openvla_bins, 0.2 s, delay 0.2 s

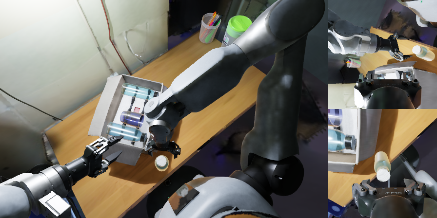R -3 198 704, 2 63 78, 99 8 -10, 90. L -134 112 528, 54 -26 80, -19 89 41, 57. Camera 963, 0 -39 -92

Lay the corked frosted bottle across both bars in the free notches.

130 126 131 106 142 144 230 128 128 128 128 128 128 143
